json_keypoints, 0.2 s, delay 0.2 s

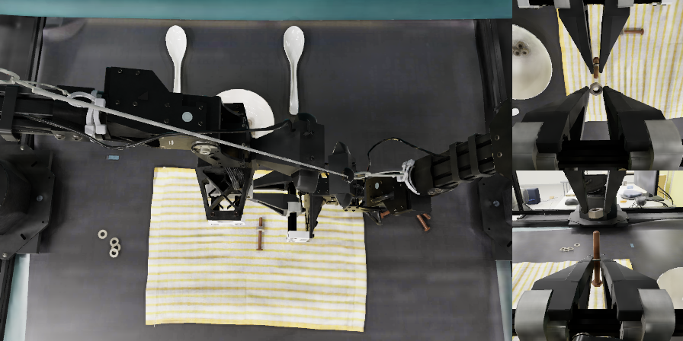R 2 26 102, -1 100 3, 100 1 -1, 4. L 2 42 162, -1 -10 -100, -100 0 1, 12. Camera -162 6 797, 27 1 -96, 2 -100 -1
{"right": {"points": [2.2, -94.3, 98.7, -10.7, 25.5, 102.4, 13.7, 25.7, 102.1]}, "left": {"points": [3.4, 53.3, 281.9, -13.7, 41.8, 162.6, 18.1, 41.7, 162.3]}}

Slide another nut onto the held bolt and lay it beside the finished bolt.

{"right": {"points": [2.1, -94.3, 98.6, -8.5, 25.5, 102.5, 11.5, 25.7, 102.2]}, "left": {"points": [3.5, 47.4, 274.2, -7.7, 34.5, 155.0, 12.3, 34.6, 154.8]}}
